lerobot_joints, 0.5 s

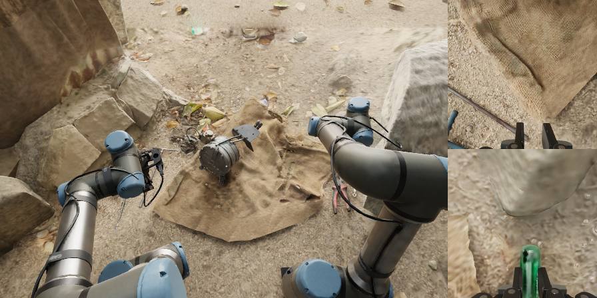R joints -100 -116 -101 -57 77 1, 541 -593 71, -8 -23 -97, -17 -95 24, 18. L joints -69 -70 -134 -65 86 90, 349 269 170, 3 -8 -100, -94 -34 0, 22. Camera -112 -24 1110, 55 0 -83, -1 -100 -1
{"right_j1.pos": -100.1, "right_j2.pos": -115.8, "right_j3.pos": -100.8, "right_j4.pos": -57.3, "right_j5.pos": 77.0, "right_j6.pos": 0.9, "right_grip.pos": 20, "left_j1.pos": -69.2, "left_j2.pos": -70.5, "left_j3.pos": -134.2, "left_j4.pos": -64.6, "left_j5.pos": 86.5, "left_j6.pos": 90.5, "left_grip.pos": 25}

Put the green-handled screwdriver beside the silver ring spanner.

{"right_j1.pos": -100.4, "right_j2.pos": -116.4, "right_j3.pos": -101.4, "right_j4.pos": -56.0, "right_j5.pos": 77.0, "right_j6.pos": 0.6, "right_grip.pos": 37, "left_j1.pos": -69.2, "left_j2.pos": -70.5, "left_j3.pos": -134.2, "left_j4.pos": -64.6, "left_j5.pos": 86.5, "left_j6.pos": 90.5, "left_grip.pos": 25}
